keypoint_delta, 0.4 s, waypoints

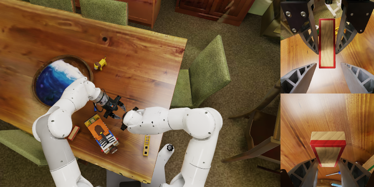R -84 1134 352, -20 91 35, -57 19 -80, 31. L -117 1130 371, 60 76 -25, -56 18 -81, 44. Camera 1285, -1 91 41, 100 1 0

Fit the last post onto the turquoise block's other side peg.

R500500500492503489507498510 L454417498483503487459537514
